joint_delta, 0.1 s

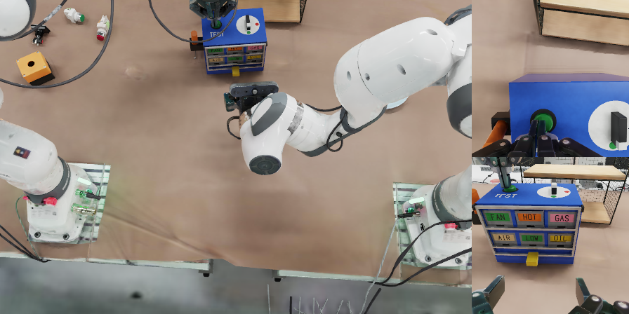R joints 68 25 9 -124 -94 124 145, 305 14 107, 86 11 -51, 13 -99 1, 82. L joints -16 20 -26 -109 9 128 -54, 474 123 176, 0 0 -100, 15 -99 0, 0. Camera -250 19 1061, 34 2 -94, 6 -100 0

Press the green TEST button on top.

R500500500500500500500501 L500497499513500484503500
